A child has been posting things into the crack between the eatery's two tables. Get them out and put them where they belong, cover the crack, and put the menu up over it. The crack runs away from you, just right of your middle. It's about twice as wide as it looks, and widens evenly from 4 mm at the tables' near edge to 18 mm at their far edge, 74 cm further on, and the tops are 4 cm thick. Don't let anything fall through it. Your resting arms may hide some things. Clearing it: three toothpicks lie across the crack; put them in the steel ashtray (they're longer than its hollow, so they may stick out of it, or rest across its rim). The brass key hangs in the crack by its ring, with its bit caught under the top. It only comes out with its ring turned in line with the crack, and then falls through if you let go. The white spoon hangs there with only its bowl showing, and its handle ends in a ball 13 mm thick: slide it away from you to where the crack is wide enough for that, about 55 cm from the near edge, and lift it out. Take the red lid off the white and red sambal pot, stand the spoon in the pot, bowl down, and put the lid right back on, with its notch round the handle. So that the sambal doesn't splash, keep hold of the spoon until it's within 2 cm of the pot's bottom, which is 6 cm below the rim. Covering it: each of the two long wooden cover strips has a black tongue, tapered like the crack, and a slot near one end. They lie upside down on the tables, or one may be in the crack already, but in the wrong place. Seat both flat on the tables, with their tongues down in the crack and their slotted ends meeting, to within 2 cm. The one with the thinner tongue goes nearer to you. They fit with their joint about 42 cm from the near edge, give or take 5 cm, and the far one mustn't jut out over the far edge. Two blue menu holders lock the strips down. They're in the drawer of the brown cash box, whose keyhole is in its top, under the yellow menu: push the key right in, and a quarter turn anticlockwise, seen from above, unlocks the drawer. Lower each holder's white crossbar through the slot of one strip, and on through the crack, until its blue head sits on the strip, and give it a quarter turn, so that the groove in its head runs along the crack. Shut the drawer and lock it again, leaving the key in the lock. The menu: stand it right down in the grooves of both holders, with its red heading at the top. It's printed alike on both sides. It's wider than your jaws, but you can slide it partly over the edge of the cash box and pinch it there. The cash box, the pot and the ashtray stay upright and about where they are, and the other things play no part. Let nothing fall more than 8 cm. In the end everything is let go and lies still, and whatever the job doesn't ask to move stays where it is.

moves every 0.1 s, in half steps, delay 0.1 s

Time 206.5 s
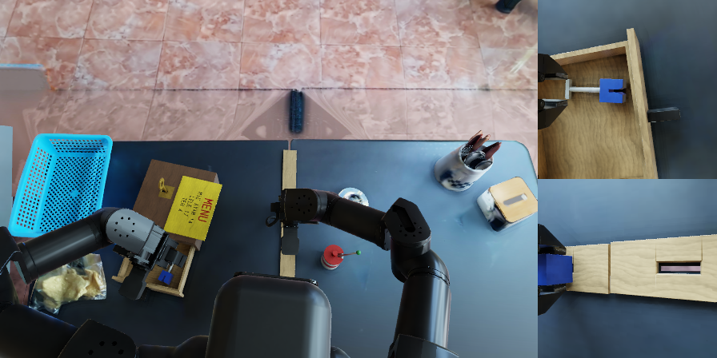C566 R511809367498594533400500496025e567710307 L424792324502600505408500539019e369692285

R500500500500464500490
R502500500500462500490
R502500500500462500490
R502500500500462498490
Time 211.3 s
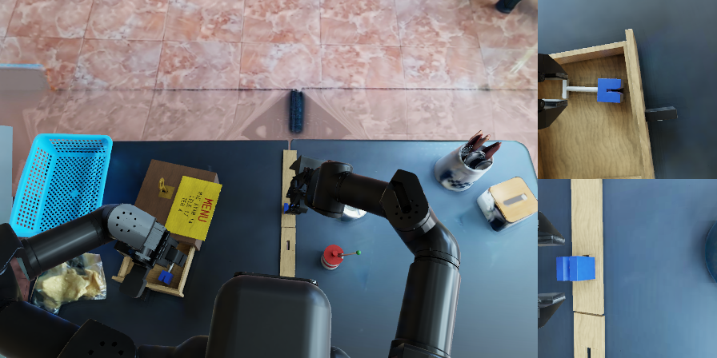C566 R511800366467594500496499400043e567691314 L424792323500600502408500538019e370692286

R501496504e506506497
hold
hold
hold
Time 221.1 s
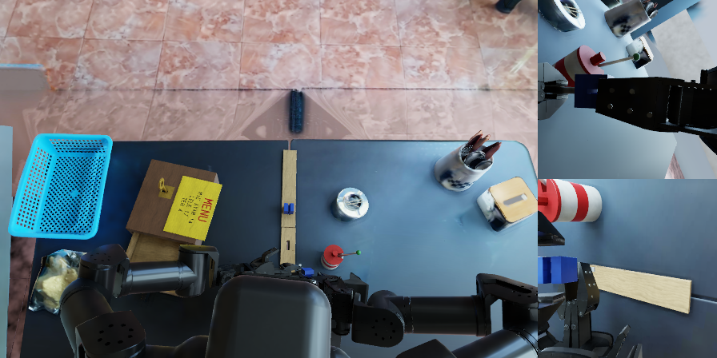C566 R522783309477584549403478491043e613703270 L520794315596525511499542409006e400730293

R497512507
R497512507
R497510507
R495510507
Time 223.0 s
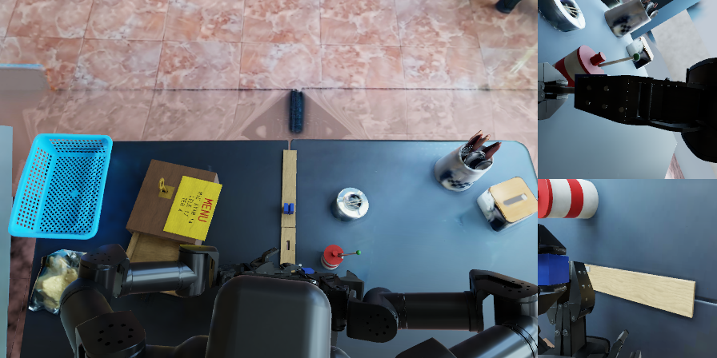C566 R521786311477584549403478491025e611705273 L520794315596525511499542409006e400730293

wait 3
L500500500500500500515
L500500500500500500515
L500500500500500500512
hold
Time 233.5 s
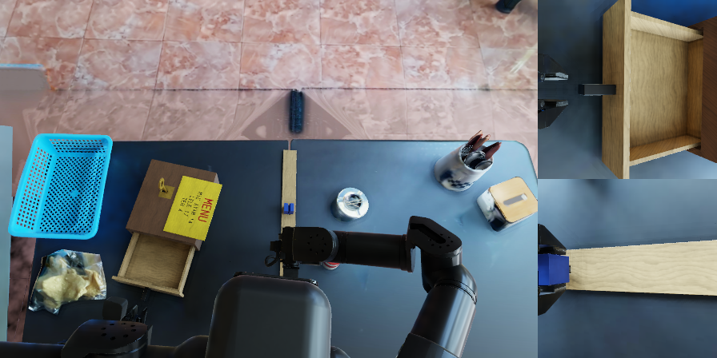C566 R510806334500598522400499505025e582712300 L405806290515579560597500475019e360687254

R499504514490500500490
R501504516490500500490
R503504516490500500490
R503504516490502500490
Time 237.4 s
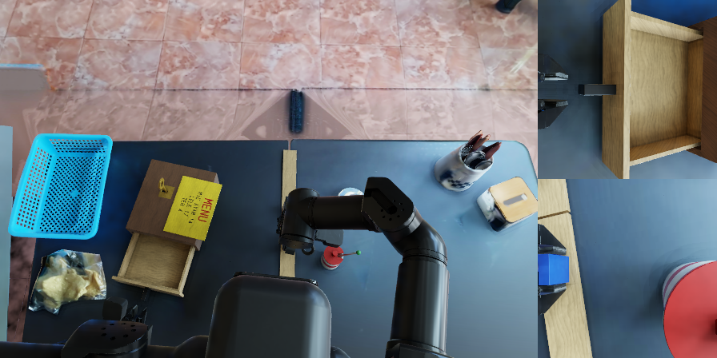C566 R510809338492600499488498401025e560693315 L405806290515579560597500475019e360687254

R502500500502482500490
R500500500502494500490
hold
hold
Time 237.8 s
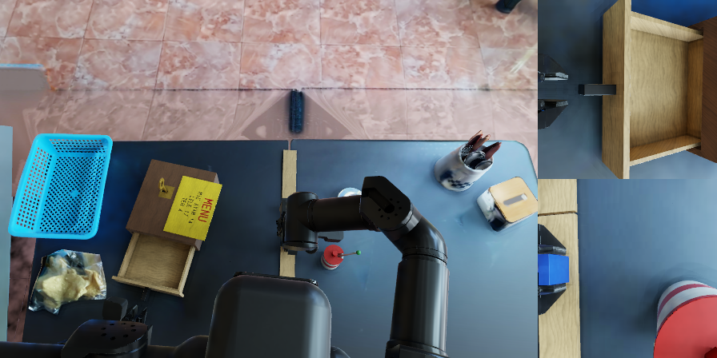C566 R511809338493600499495499400025e560691315 L405806290515579560597500475019e360687254

hold
R500498500500500500519 L500500498500498500486
R500498500500500500519 L500502498500498500486
R500500500500500500517 L500500500500498500491
R500500500500500500506
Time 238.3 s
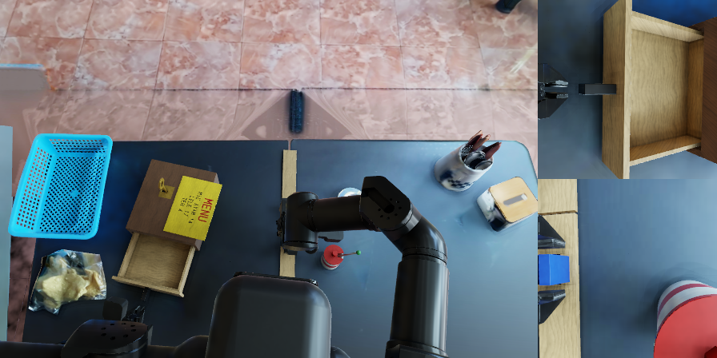C566 R511809338493600499495499400042e560691315 L405806290515579560597500476002e360687254

R500488500
R500478500 L498500500500500500505
R501470504e522496496 L498500500500500500505
R501470506e524498496
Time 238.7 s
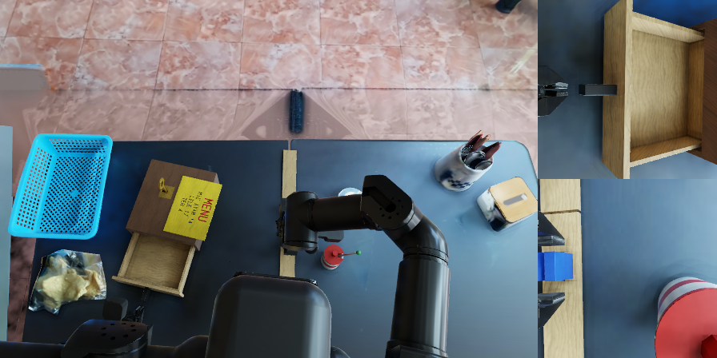C566 R511806338494600499496499400043e561690315 L405806290515579560597500476001e360687254

R496476501
R495480497
R500482502
R501484504
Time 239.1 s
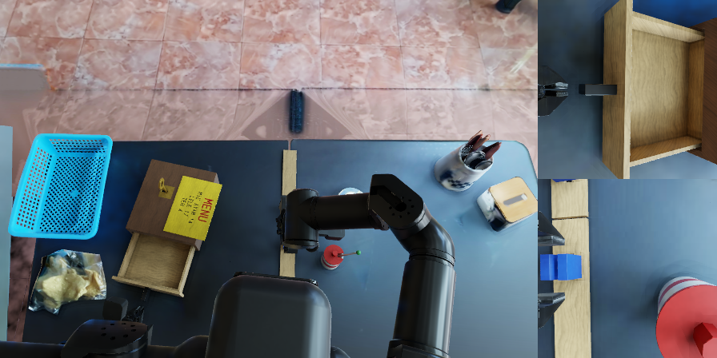C566 R510802337493600499496498400043e563689315 L405806290515579560597500476001e360687254

R501486504
R500486502e513504496
R500486502e515506495
R498490500
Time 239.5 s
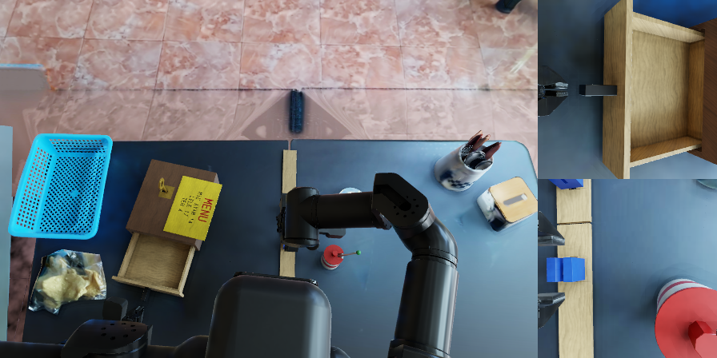C566 R511800338493600499496499400043e564688315 L405806290515579560597500476001e360687254

R498496498
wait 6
L503500504
L504500509
L506498519
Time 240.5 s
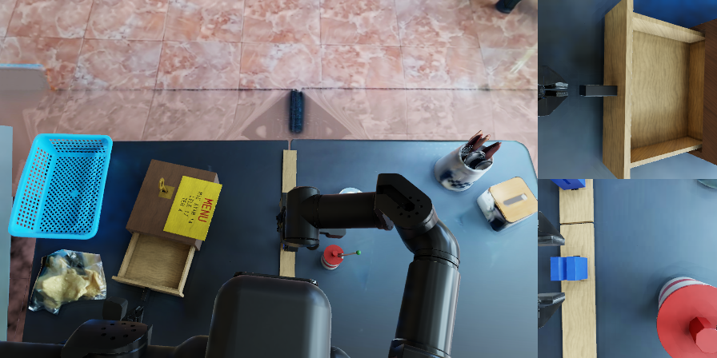C566 R510799338493600499496499400043e565688314 L405806290515579560597500476001e360687254

L509498527
L513498536
L515498540
L519496551
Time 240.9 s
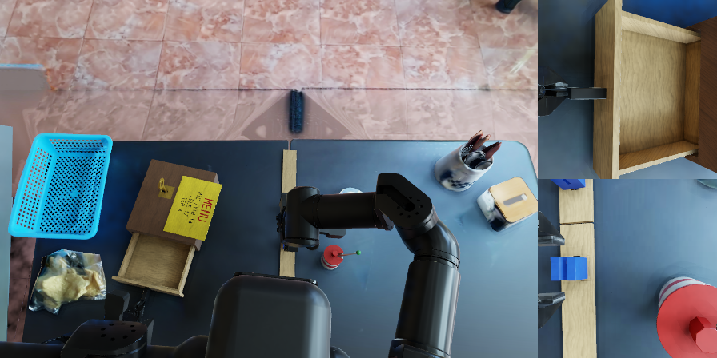C566 R510799338493600499495499400043e565688314 L405806295514579559597501476001e360687255

L521496557
L522494565
L524494567
L525494569
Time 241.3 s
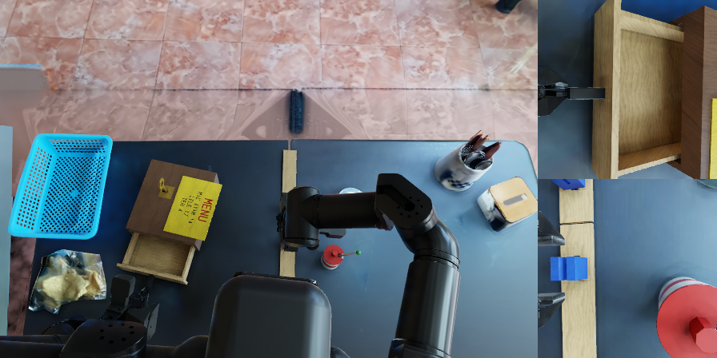C566 R510799338493600499495499400043e565688314 L408807306514580559597501477001e361688257

L524494567
L518494543
L515496538
L510500535
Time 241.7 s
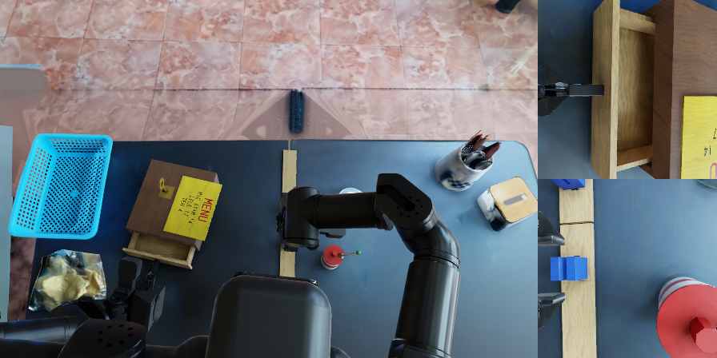C566 R510799338493600499495499400043e565688314 L411806314514579559597500476001e361690260

L513496540
L510496533
L509498527
L508498523
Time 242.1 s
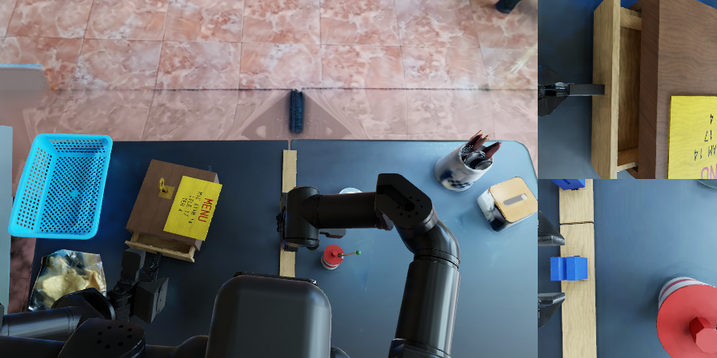C566 R510799338493600499495499400043e565688314 L412806320515579559597500476001e362691262

L508498521
L508498521
L508498521
L508496519
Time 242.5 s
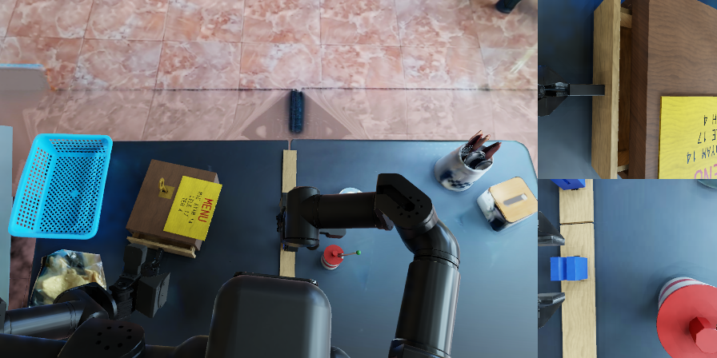C566 R510799338493600499495499400043e565688314 L413806323515579560597500476001e362692263

L506496513
L506498509
L505498505
L505498505
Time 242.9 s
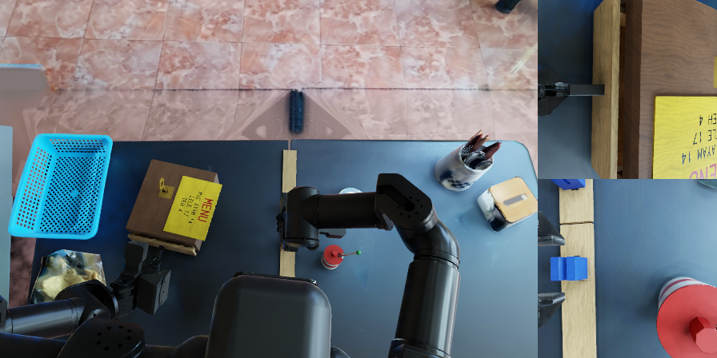C566 R510799338493600499495499400043e565688314 L413806324515579560597500476001e362692264

L505498505
L505498505
L505498505
L505498503
L503498504
hold
L501498504
L501498504
L503498508
L504500509
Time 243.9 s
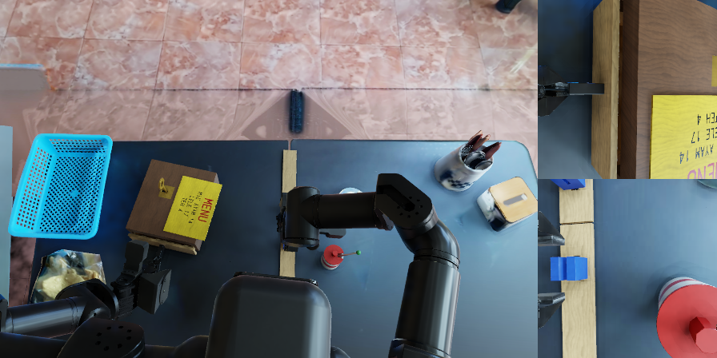C566 R510799338493600499496499400043e565688314 L414806325515579560597500476001e362693264

L504500511
L502500510
L502498510
L504498509
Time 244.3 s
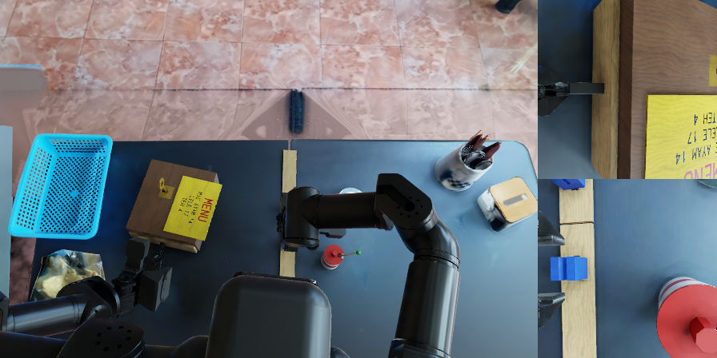C566 R510799338493600499496499400043e565688314 L414806326515579560597500476001e362693265

L504498511
L504498513
L504496513
L500500500500500500500
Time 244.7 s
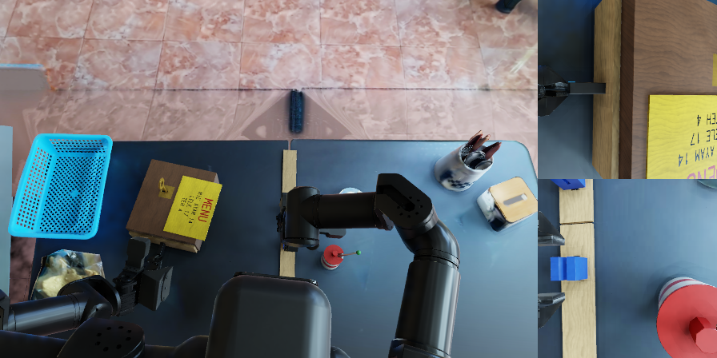C566 R510799338493600499496499400043e565688314 L414807326515580559597500476001e362693265

hold
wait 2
R494498501497504505474 L498474486500500500527
R488494500494508509474 L493448473500500500527
R490496502496508509482 L496458476500500500519
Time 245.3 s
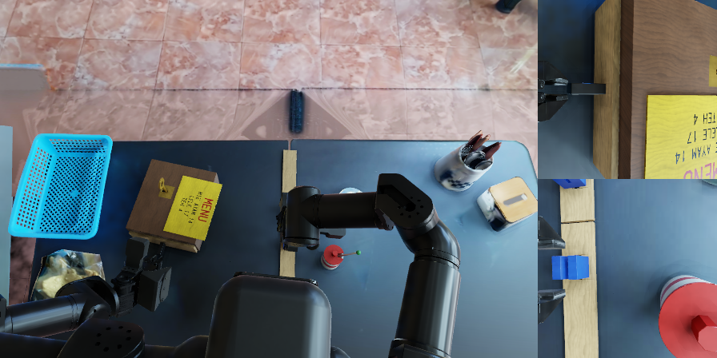C566 R509799337490599497493496400022e566689314 L413802324514580559597500476023e362690262

R486494502494512511495 L503452491500500500505
R480492500491516516500 L504436499
R476490504489516516500 L503428504
R476490504489518518500 L508436523
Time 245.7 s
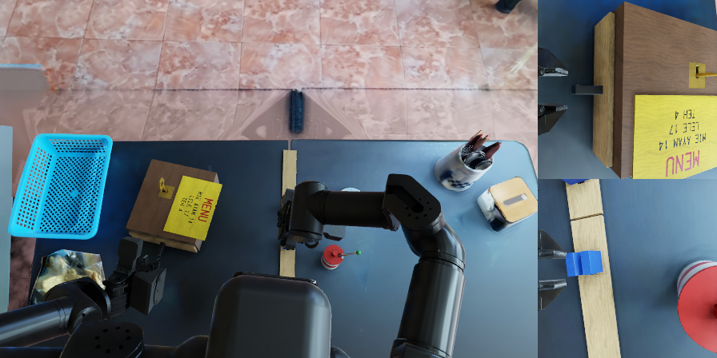C566 R505797337479597492484488402019e570691313 L413790323514580558597501476027e360682255

R472490503489520520500e521520490 L509444541498502498500
R478492502491518516500 L509450547
R478492502489516516500 L508456553
R476490502489516518500 L508460557498500500500
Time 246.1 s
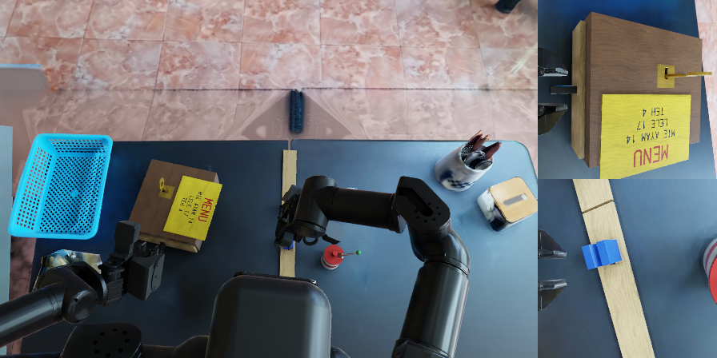C566 R501795337468594488476480405019e572693311 L414782330515581557597499476027e360679254

R478492504491518516500 L510458567
R478492502489518516500 L507458570500500502500
R476490502489518518500 L506462568498500502500
R478490504489518518500 L506460568
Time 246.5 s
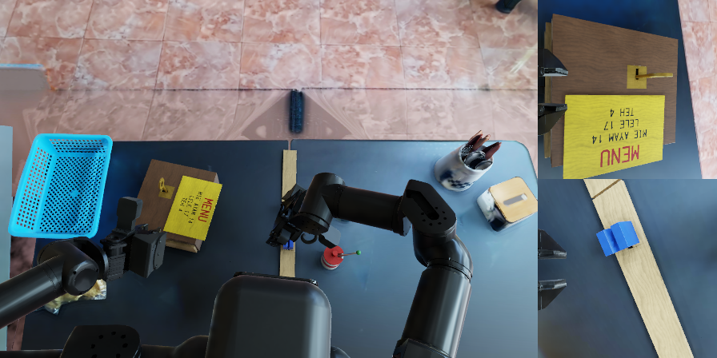C566 R496793337455588486467469411019e575696310 L416774343515582555597499476027e360681260

R476492502489518518500 L505460570498500502500
R476492502489518518500 L504462568
R478492502491516516500 L505460570498500502500
R478490504489518516500 L505470570
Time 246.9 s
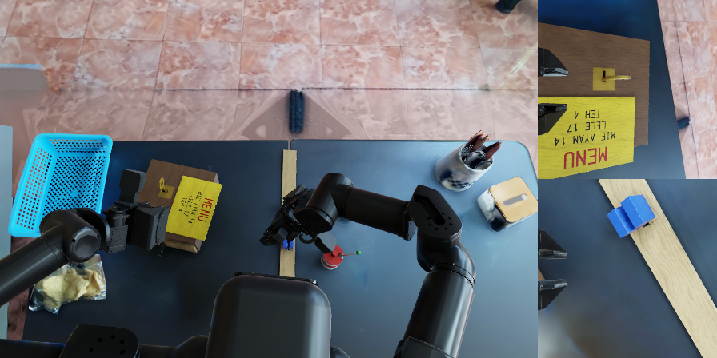C566 R492791337443581486462459417019e577699308 L418767356514583553597500475027e362684268

R474490505489520518500 L505476574498500500500
R478492504491518518500 L504484564
R476492502487518521500 L504500566498498502500
R472488503486522523500 L504518566
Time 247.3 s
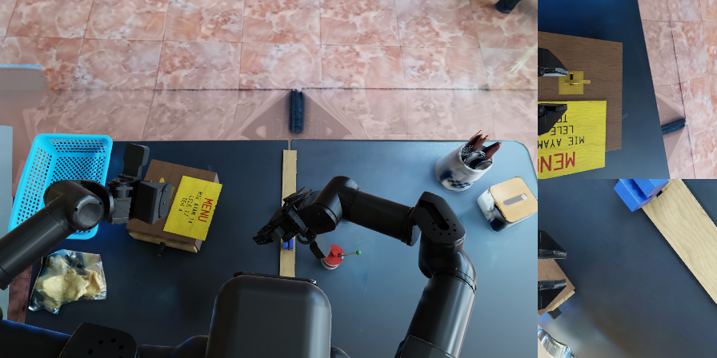C566 R486789337431572487458447426019e579703305 L419764370513584552597500475027e365687278

R482494503490516514500 L502518544
R480494502489516516500 L495508517e507494517
R470486503486522523500 L498504500e501490506
R468488502484526525500 L500504498
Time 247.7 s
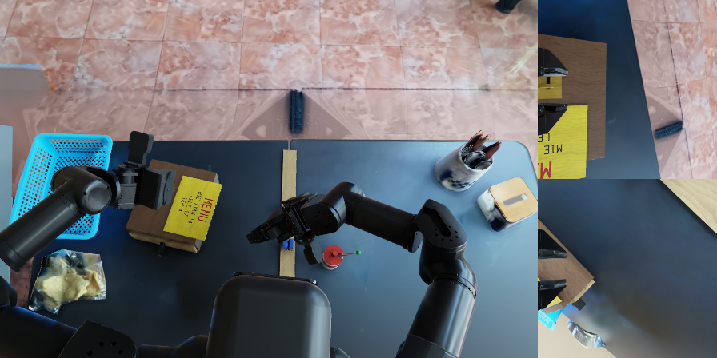C566 R481786338421560491457435437019e581708302 L419766376513584553597500476027e368688284

R470490501484526525500 L499504496
R467488500482526526500
R467488500482526526500
R467488500484526525500
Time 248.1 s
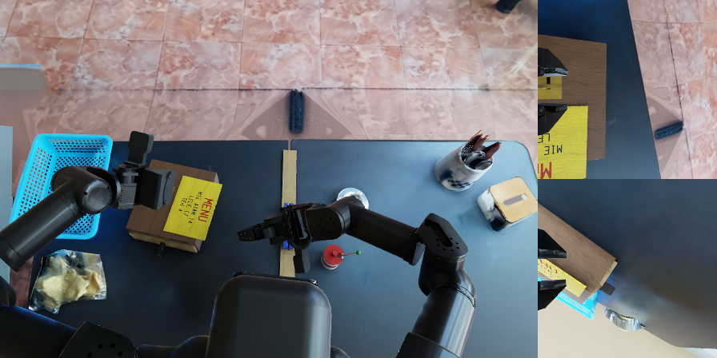C566 R474783339410543502461420455019e583716297 L419766375513584552597501476027e368688284

R467488500484526525500
R465488498482524526500e498532478
R465488498482524526500e494532477
R465488496484524525500
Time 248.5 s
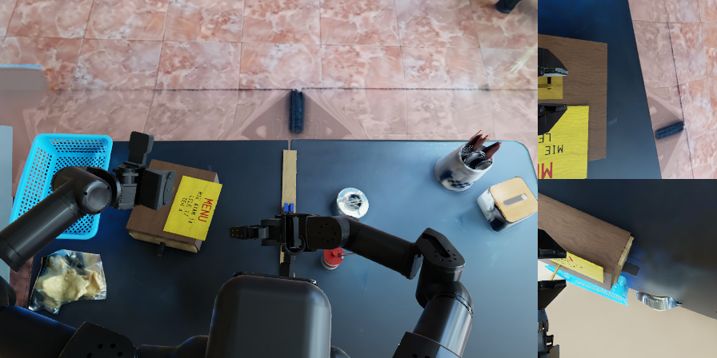C566 R468781340405529514468410469019e582722292 L419766375513584552597500476027e368688284

R464488494482524526500
R465488496483524528500
R465490496485524527500
R473502495482524526500
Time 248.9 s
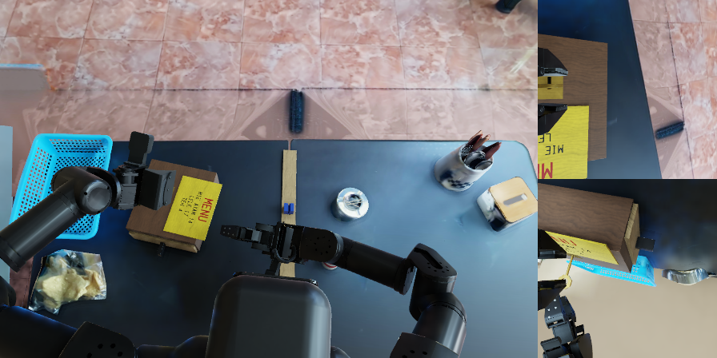C566 R462778340405514528481403484019e580729286 L419766375513584552597500476027e368688284

R481512495482524526500
R492530499484524525500
R496542501484524523500
R498532498488516512500
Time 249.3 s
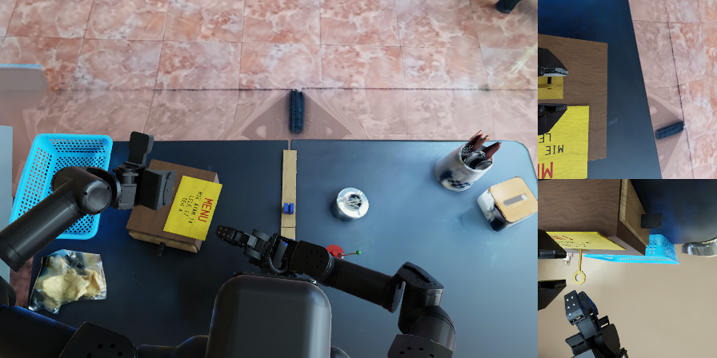C566 R460782340409501542497400497019e575736280 L419766375513584552597500476027e368688284

R494526499495506505500
R495522507
R493524505
R494520501
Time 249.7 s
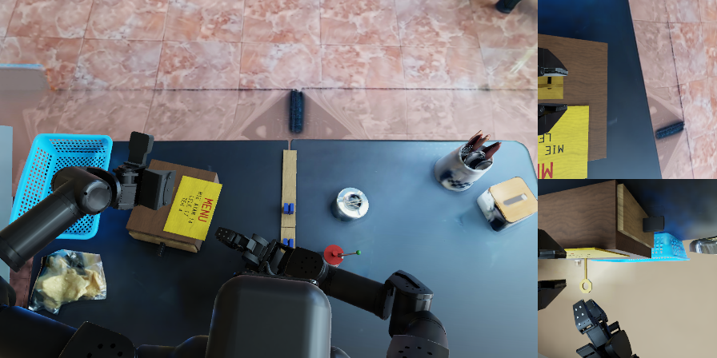C566 R459786341411500545500400499019e571739278 L419766375513584552597500476027e368688284

R494516499
R494514501
R494514501498502500500
R496512501
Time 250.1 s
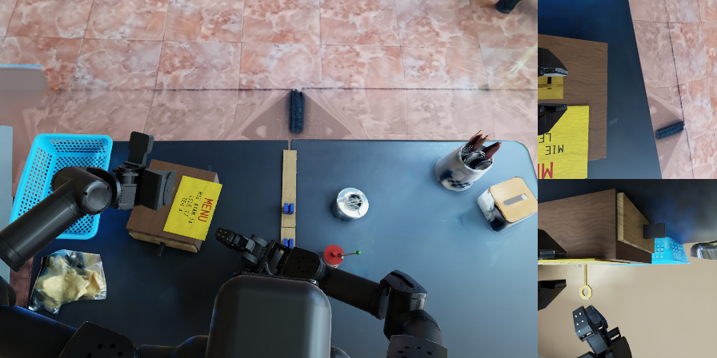C566 R458789341411500545500400499019e569740278 L419766375513584552597500476027e368688284

R496512501e489498508
R496510501
R496506501
hold
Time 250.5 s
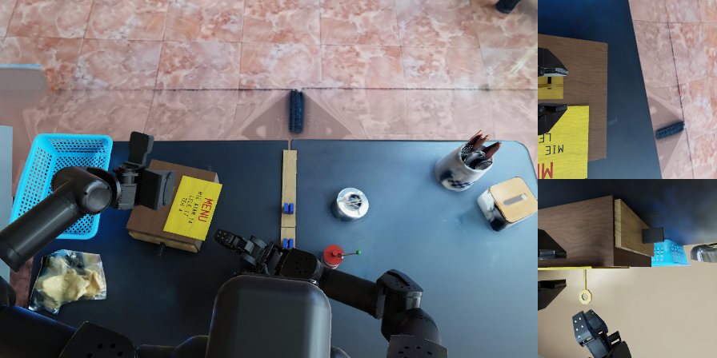C566 R458791340411500546500400500019e567740279 L419766375513584552597500476027e368688284

hold
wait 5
L498512500498502500500
L494522501
L492530501
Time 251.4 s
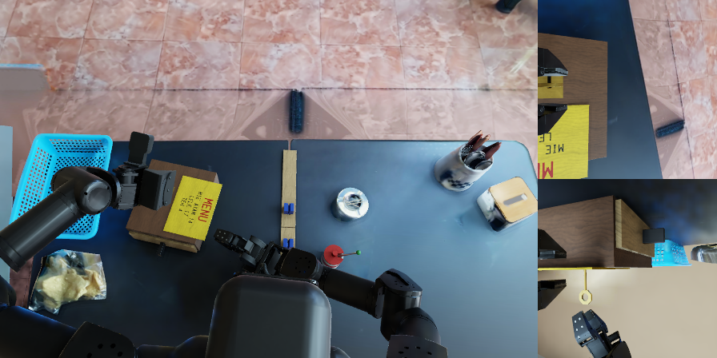C566 R457791341411500546500400500019e567740279 L419768375513585552597500475027e368688284

L496530499
L500526498
L500522500
L500514500
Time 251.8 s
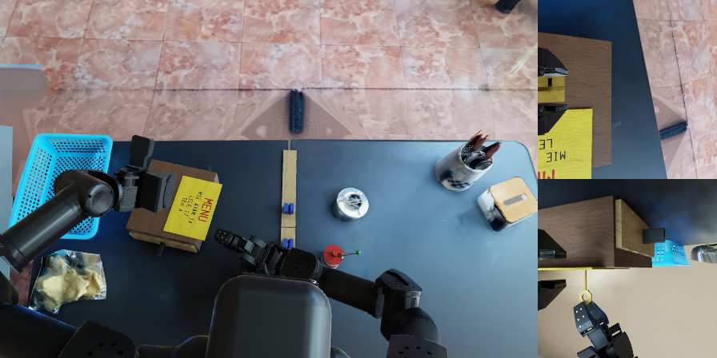C566 R457791341411500546500400500019e567740279 L419772375513585552597500475027e369689285

L498514500
L498516500
L500518500
L500518500
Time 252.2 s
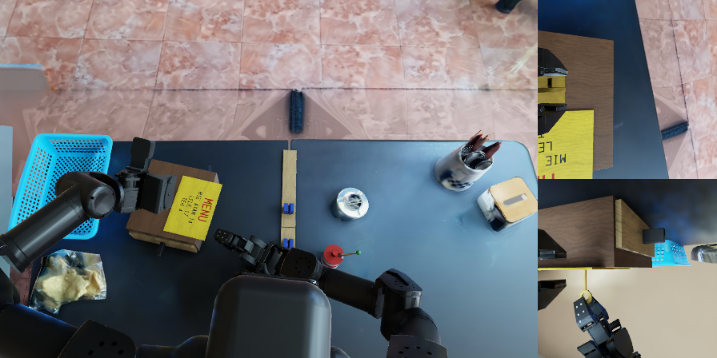C566 R457791341411500546500400500018e567740279 L418775375513585551597500475027e369690285

L500510500
L500506498
hold
hold
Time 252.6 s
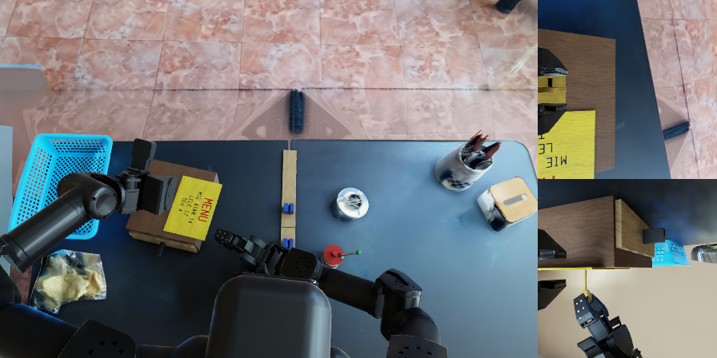C566 R457791341411500546500400500018e567740279 L418776375513585551597500475027e369690286

L500502500500500500473
L500502500500500500473
L500502500500500500483
hold
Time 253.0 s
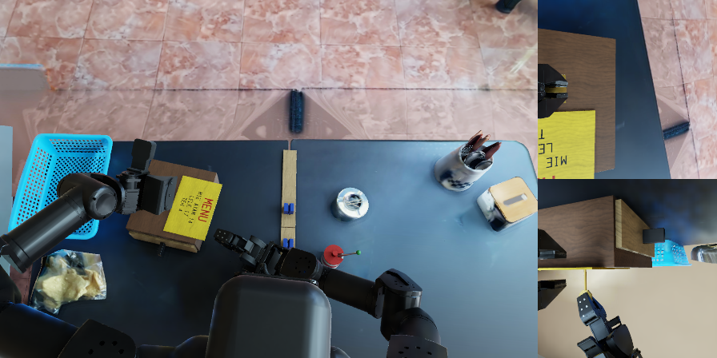C566 R457791341411500546500400500018e567740279 L419776375513585551597500475004e369690286

hold
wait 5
L500502500500508500497
L500502500500516500497
L500502498498528500497
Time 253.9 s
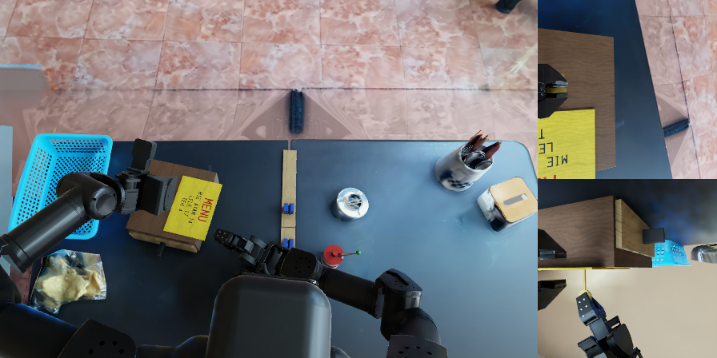C566 R457791341411500546500400500018e567740279 L419776376516584551595500469004e369690286

L500502498498536500497
L500502498498540500497
L500502498500540500497
L500502498500538500497
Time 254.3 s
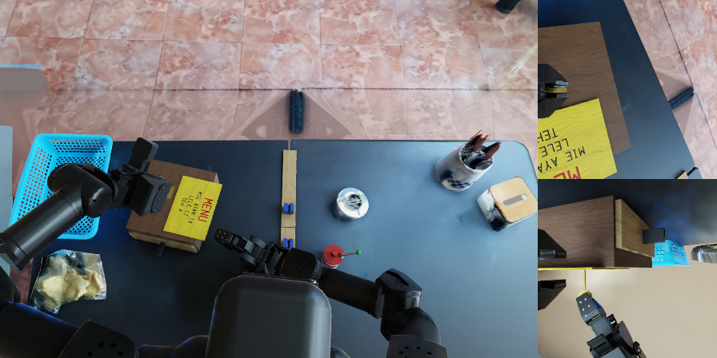C566 R457791341411500546500400500018e567740279 L419776375530585544583500444004e369689286

L500502498500538500497
L500502498498538502497
L500502498498538502497
L500502498500540500497
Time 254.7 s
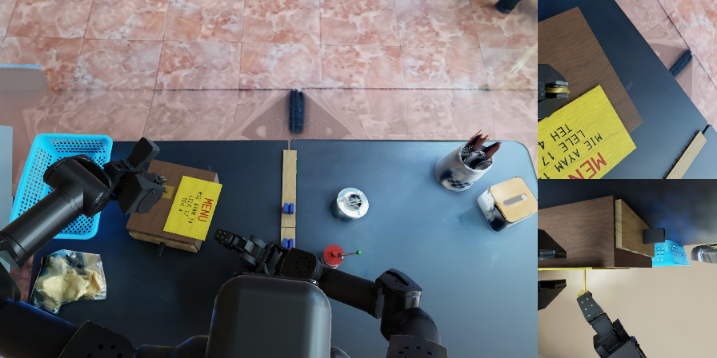C566 R457791341411500546500400500018e567740279 L420776375541585533563500422004e370689287

L498502498500540500497
L498502500500538500497
L498502500500538500497
L498502500500538500497
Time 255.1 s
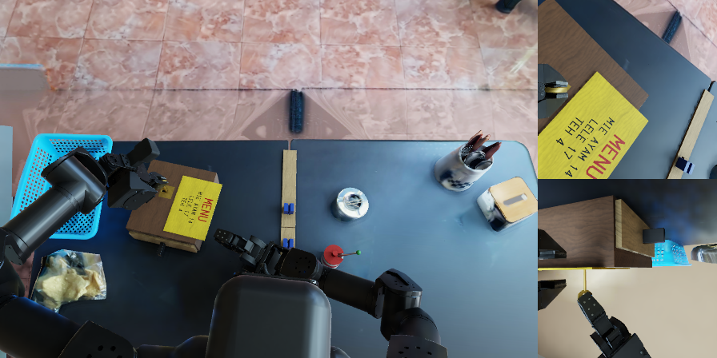C566 R457791341411500546500400500018e567740279 L420776374550585518534500406004e372690291

L498502500500538500497
L498502500500538500497
L498502500500540502497
L498502500500540502497
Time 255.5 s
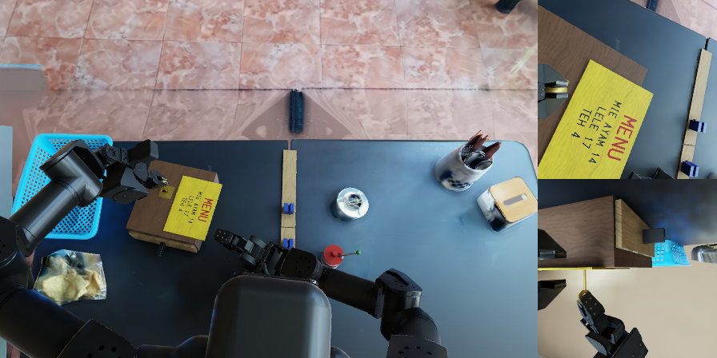C566 R457791341411500546500400500018e567740279 L420776374553585505509500400004e375691295

L498502500500538500497
L498502500500538500497
L498502500500538500497
L498502500500534500497
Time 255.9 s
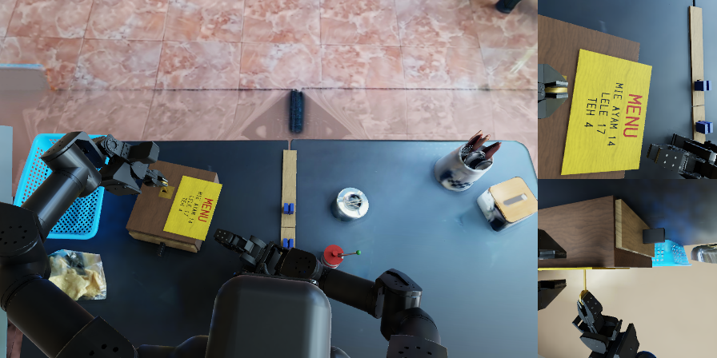C566 R457791341411500546500400500018e567740279 L420776373552585488477500403004e383695302

L498502500500530500497
L498502502500516500497
hold
hold
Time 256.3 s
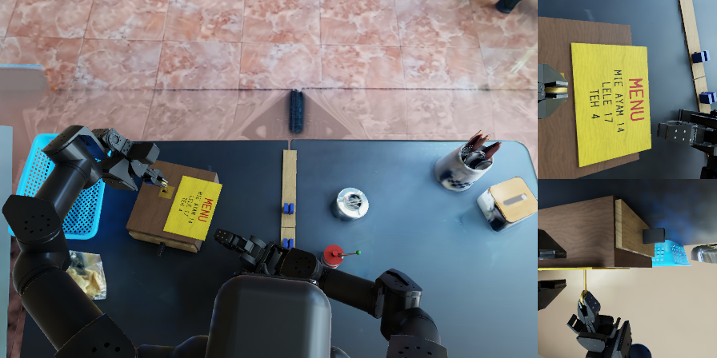C566 R457791341411500546500400500018e567740279 L419776373550585483467500405004e387697306

hold
hold
R492500503 L500502502500500500522
R483500507 L500502502500500500522
R472500513 L500500502500500500518
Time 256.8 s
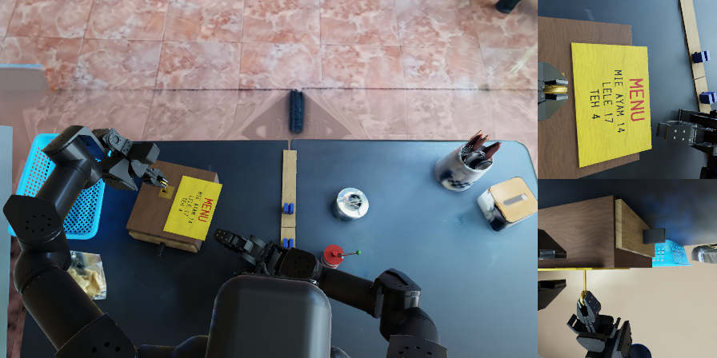C566 R456791341411500546500400500018e565740280 L419776373550585482467500405020e387697306

R466500516 L500498502500500500506
R464500517 L500474502
R470500516 L500454502
R482500511 L501458506
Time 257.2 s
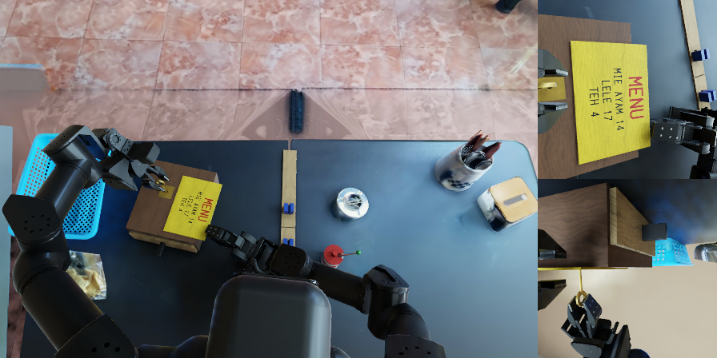C566 R449791345411500546500400500018e559740282 L419772373550585482467499406025e386695306

R489500506 L503464504
R492502503 L502466502
R492500503 L501466504
R494500503 L503472504
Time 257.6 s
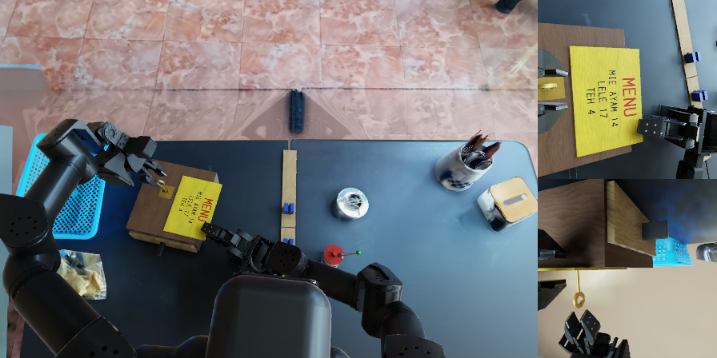C566 R448791346411500546500400500018e556740283 L419767373550585482467499406025e384692304

R494500503 L501476504
R496500501 L501480504
R496500501 L500484502
L500484502
